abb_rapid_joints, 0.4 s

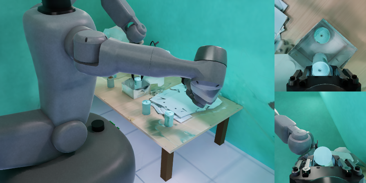R joints -154 -40 85 85 117 25 -65, 476 -25 272, 10 97 23, 91 0 -42, 40. L joints 120 69 -60 -103 -28 15 43, 452 172 63, 12 12 -99, -71 71 1, 40. Camera -324 -901 755, 51 70 -50, 81 -59 -1
T_ROB_R: MoveAbsJ [-154.3,-40.4,84.9,85.1,116.9,25.2,-65.4], vmax, fine, tool0;
T_ROB_R: g_MoveTo 40.5;
T_ROB_L: MoveAbsJ [119.8,69.4,-59.6,-103.2,-28.1,14.9,42.9], vmax, fine, tool0;
T_ROB_L: g_MoveTo 39.9;

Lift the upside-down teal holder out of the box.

T_ROB_R: g_MoveTo 0.0;
T_ROB_L: MoveAbsJ [119.9,69.3,-59.3,-102.6,-27.7,14.5,42.8], vmax, fine, tool0;
T_ROB_L: g_MoveTo 0.0;
